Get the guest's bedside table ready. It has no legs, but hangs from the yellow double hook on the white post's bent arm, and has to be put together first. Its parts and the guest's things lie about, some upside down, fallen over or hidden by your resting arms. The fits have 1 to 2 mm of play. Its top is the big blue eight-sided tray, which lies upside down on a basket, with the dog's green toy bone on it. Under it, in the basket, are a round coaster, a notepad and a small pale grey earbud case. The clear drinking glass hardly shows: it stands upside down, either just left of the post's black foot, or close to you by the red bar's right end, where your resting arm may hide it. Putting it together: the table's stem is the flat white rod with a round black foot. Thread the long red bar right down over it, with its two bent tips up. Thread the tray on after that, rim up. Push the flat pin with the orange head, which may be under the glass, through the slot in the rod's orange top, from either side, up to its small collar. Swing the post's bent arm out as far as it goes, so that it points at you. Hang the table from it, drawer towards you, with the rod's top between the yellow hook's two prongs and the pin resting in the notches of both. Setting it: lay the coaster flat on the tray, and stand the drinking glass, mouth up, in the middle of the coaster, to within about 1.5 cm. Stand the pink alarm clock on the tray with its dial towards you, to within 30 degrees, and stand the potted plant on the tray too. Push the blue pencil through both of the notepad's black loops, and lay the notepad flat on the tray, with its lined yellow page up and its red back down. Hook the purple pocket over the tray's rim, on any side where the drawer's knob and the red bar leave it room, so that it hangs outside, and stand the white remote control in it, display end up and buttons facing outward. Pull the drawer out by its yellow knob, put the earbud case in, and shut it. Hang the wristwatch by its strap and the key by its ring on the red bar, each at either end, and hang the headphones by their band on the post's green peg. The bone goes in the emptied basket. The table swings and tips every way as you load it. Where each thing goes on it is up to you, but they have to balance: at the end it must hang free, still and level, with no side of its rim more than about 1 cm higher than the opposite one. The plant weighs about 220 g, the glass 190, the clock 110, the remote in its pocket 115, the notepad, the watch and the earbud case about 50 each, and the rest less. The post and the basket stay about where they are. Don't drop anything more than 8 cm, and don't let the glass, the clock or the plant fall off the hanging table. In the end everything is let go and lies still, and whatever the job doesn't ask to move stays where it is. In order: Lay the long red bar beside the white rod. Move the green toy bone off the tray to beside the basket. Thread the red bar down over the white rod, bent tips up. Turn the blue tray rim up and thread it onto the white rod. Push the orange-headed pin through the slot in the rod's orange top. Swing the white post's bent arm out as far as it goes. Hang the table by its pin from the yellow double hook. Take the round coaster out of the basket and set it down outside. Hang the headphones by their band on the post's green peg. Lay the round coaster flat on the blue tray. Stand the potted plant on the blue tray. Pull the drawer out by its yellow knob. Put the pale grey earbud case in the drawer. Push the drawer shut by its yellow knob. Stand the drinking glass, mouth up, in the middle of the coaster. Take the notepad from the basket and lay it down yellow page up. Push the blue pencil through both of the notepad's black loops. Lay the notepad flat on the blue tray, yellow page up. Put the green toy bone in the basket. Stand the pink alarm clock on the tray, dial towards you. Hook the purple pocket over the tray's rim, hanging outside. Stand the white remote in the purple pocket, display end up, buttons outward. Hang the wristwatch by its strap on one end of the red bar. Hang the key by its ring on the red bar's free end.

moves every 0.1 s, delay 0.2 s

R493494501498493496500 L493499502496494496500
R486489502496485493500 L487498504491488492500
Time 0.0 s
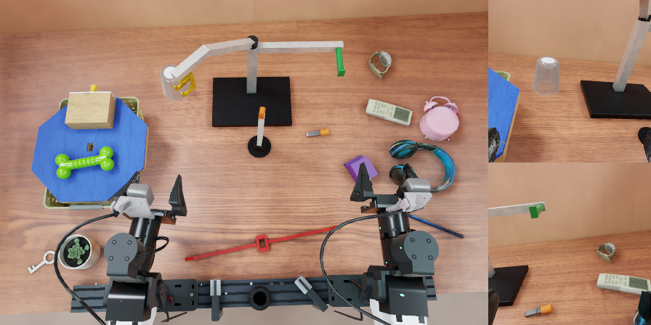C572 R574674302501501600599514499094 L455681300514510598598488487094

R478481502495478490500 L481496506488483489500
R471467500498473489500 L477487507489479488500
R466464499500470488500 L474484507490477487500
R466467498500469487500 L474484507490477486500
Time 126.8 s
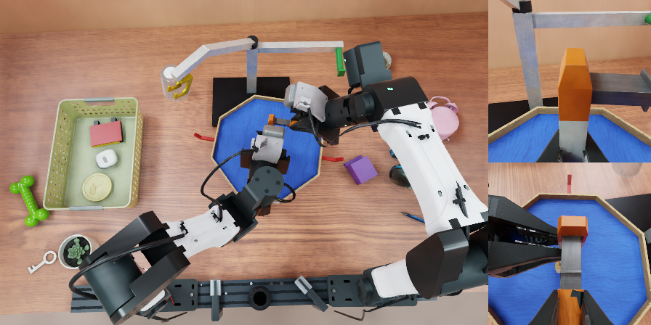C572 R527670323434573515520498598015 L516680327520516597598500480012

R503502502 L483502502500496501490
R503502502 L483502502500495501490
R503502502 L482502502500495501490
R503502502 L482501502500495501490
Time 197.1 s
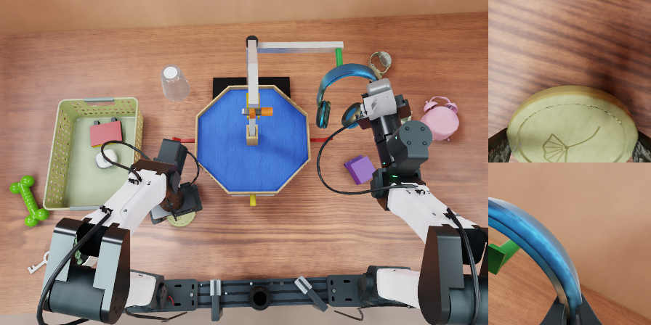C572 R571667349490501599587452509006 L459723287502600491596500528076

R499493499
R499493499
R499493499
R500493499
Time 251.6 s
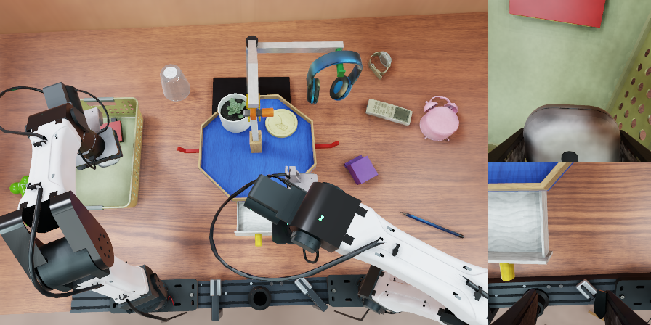C572 R529677272501599510600499495044 L419699316497599511595500530057

R524504515501495502500 L527473491504501501490
R531504517500495502500 L535471487503502500490
R521503512500494502500 L525476489504500501490
R521502512500493503500 L526482488503500501490
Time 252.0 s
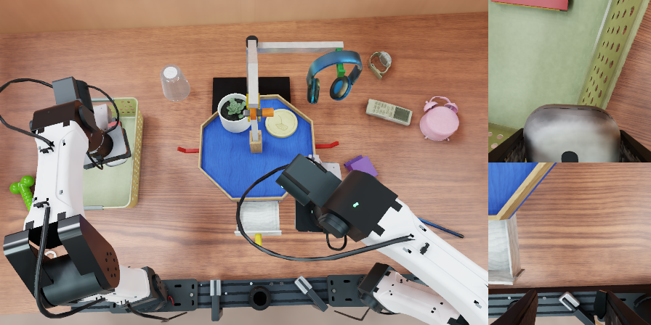C572 R537677276499599512600501495044 L427692315497599513596499527057

R523501513500494504500 L530485485502500500490
R529500516500494504500 L537485481501501500490
R520501511500493503500 L527490483
R516498508500492504500 L527494481500499500490
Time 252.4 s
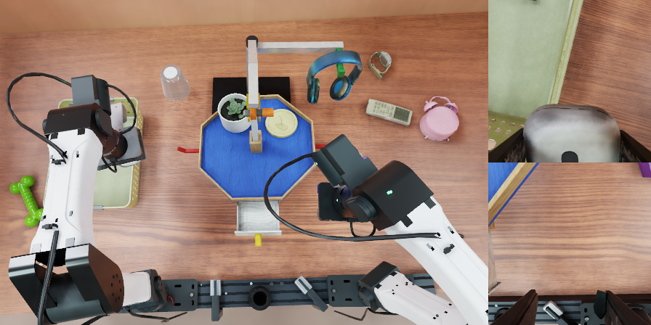C572 R547676281497599513600504494044 L437686312498599515597498523057

R515494507501493505500 L530498478499500500490
R518490508502494506500 L536497475499501500490
R511491506502493506500 L526497479
R503492504501493505500 L525498480500499501490
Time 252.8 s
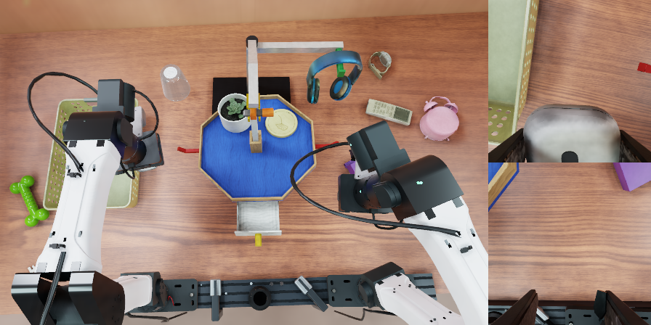C572 R556675285493599515600507495044 L450683307500599515598497518057

R496493503501494504500 L528500478499499501490
R495493504501496503500 L534501475499500500490
R496494504502497503500 L524501480
R496494504501498502500 L523501480499498501490
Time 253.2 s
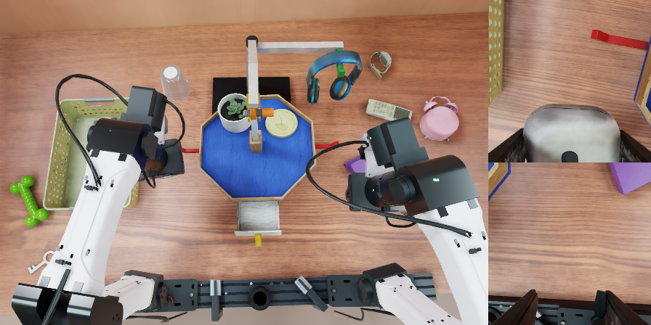C572 R558675285491599514600509499044 L460681303501599516599497514057

R497494504501498502500 L527501479499499501490
R497495503 L533500477499500501490
R498499502 L522500482
L522498483500497500490
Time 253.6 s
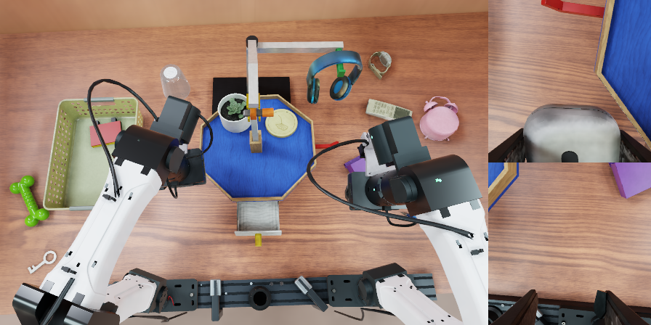C572 R557673285489598516599511501044 L473681297503599514600496509057

L526497483501498500490
L534496481501500500490
L525496488
L525496490501498500490
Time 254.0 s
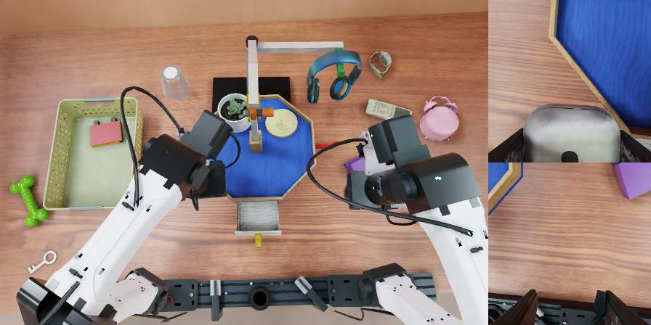C572 R557673286488598515599512501044 L481681291503599512600496506057

L528496488501498500490
L535496485501500500490
L525496489
L525497489501498500490
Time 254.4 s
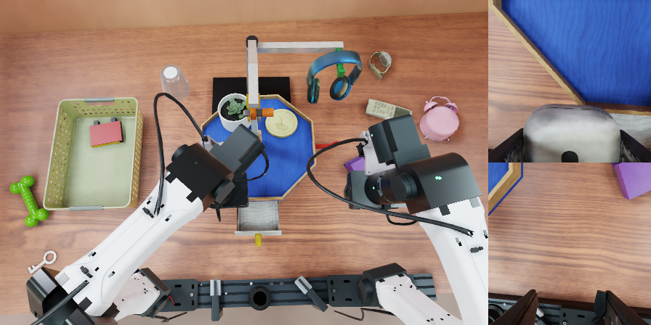C572 R557673286488598515599512501044 L492680287505599512600495503057

L527497489501499500490
L531498487
L526499489501499500490
L515505493
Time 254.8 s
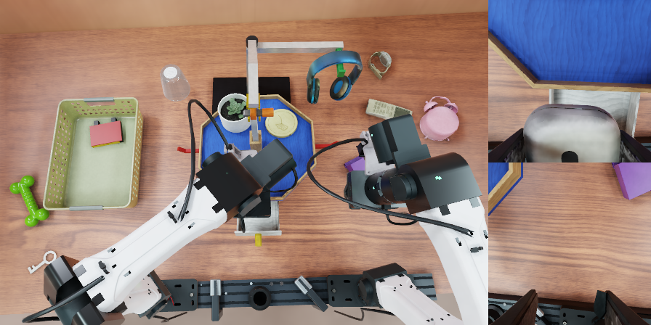C572 R557673286488598515599512501044 L504679281506599511600494499057

L507510498502498500490
L503513500502498501490
L500516499
L497518497500499503490
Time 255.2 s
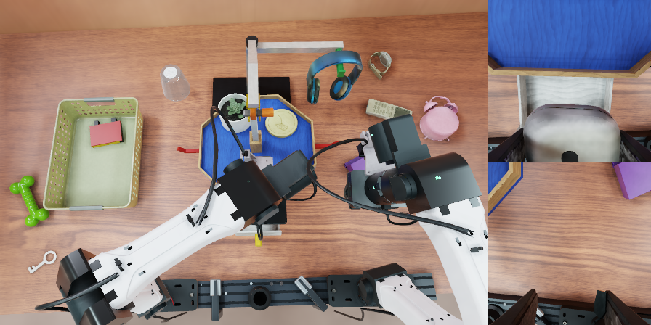C572 R557673286488598515599512501044 L509680280508599512600492500057

L497517497500499503490
L497517497500499503490
L497517497500499503490
L496516497500499503490
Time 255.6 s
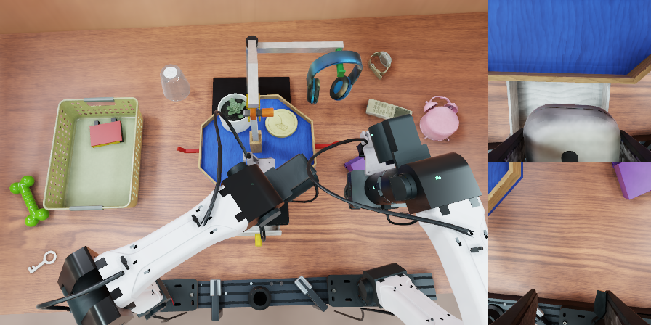C572 R557673286488598515599512501044 L510683279508599512600492500057

L495513497500499503490
L495510497501499503490
L495509498501499503490
L495508498
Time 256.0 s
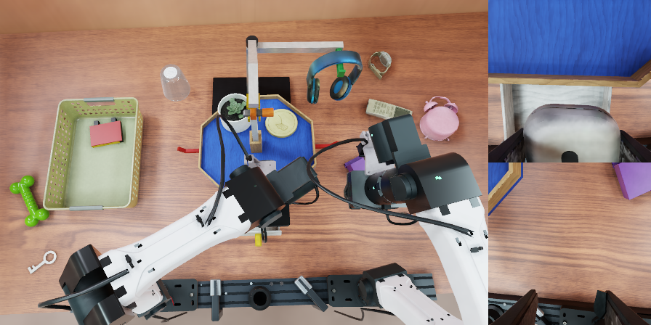C572 R557673286488598515599512501044 L511685279507599511600493500057

L495508499
L495508499
L496506499
L497503500
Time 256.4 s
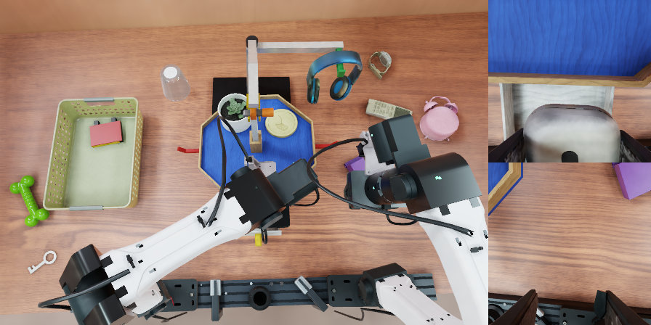C572 R557673286488598515599512501044 L510686279506599512600494500057

hold
hold
hold
hold
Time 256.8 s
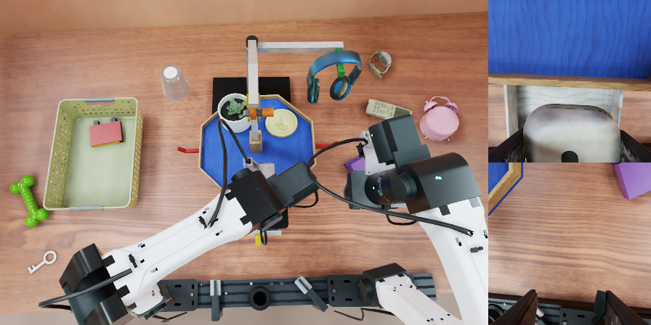C572 R557673286488598515599512501044 L509687279504599512600495501057

L499508499
L498517498
L497514497
L497512497
L499511499
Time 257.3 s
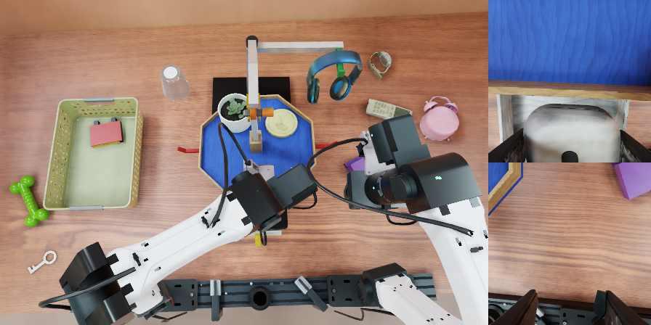C572 R557673286488598515599512501044 L509692278504599512600496501057

L497512498
L498510498
L499507499
L500505500
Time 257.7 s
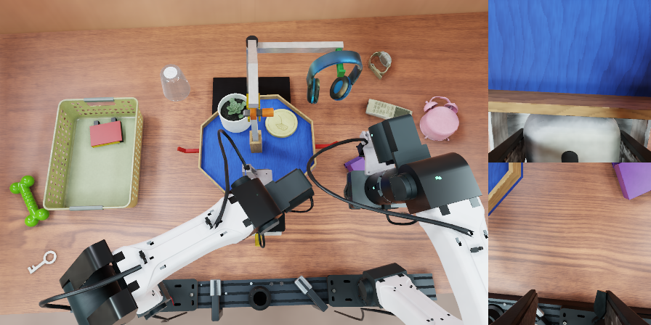C572 R557673286488598515599512501044 L508697278504599512600496501057

L499505502
L499505504502500500490
L498505505503500500490
L497504504
